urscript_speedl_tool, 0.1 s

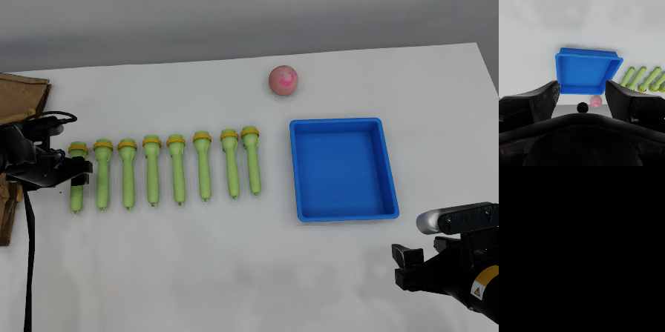R 246 537 98, -13 86 50, -98 -5 -17, 59. L -353 694 262, 0 99 15, -99 2 -12, 58. Camera 747, 0 92 39, 100 0 0

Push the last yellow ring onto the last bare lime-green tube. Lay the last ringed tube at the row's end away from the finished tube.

speedl(in_tool([0.002, -0.023, -0.002, 0.09, -0.06, 0.05]), a=5) # right
rq_move(101) # right
speedl(in_tool([0.000, -0.016, -0.071, -0.03, -0.07, 0.04]), a=5) # left
rq_move(101) # left
